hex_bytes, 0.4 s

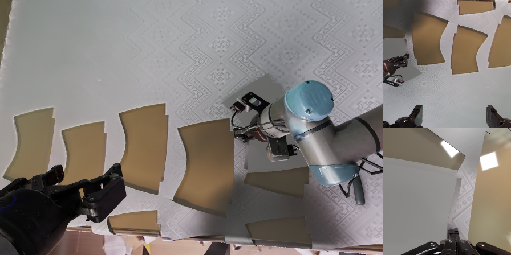R -8 789 132, -40 91 -5, -91 -41 -12, 0. L -231 368 21, -1 87 49, -100 -1 0, 88. Camera 806, -20 96 20, 98 21 0

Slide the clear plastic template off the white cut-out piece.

7C978C7CC800800800FFF800800800800800800000
